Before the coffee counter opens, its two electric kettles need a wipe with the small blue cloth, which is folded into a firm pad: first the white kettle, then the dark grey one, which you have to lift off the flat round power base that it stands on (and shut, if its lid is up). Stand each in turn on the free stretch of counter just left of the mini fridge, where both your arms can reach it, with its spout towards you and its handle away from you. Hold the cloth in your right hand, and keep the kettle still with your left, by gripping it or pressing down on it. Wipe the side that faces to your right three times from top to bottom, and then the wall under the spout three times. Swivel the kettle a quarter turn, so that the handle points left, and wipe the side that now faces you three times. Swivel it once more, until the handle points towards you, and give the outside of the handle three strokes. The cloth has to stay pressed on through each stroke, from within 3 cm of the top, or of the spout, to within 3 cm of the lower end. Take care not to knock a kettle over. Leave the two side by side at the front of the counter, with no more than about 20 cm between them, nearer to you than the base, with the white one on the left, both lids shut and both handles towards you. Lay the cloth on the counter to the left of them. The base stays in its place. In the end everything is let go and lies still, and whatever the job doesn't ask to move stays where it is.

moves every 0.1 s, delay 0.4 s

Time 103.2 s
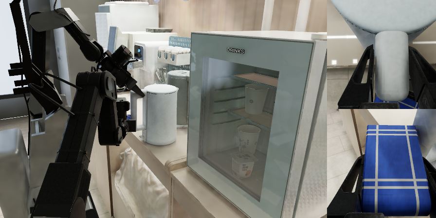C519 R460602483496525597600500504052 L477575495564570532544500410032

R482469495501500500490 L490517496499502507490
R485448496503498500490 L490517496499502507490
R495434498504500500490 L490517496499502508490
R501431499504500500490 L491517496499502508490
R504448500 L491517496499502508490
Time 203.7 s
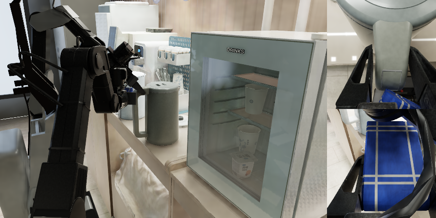C519 R462573483504521598600500496052 L478572495563572530544499410034

R510556496492503501490 L488517495499502508490
R514557494492504501490 L488518495499502508490
R513543496496504501490 L488518495499502508490
R512533498499504501490 L488518495499501508490
R512535498498504500490 L488517495499501508490
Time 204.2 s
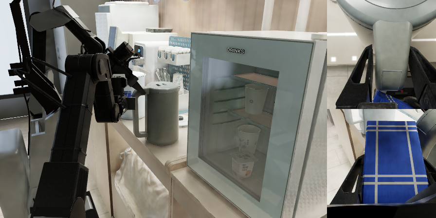C519 R461581484502520598600499498052 L478572495563572530544499410034

R512539497497504500490 L488518495499502509490
R513538498497503500490 L487518495499502509490
R512537498498503501490 L487517495499501508490
R512534499499503501490 L488518495499501508490
R511524499499503500490 L488518495499502508490
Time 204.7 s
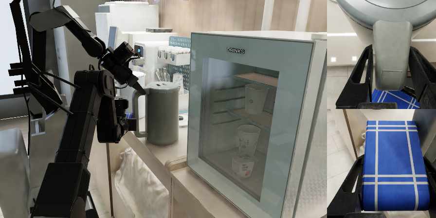C519 R461601483503526596600499498052 L478572495563572530544499410034

R511514499500503500490 L488517495499502508490
R495498498501503500490 L488517495499502508490
R480487496502503500490 L488517495499501508490
R482488497 L488518495499501508490
R488491499 L488518495499502508490
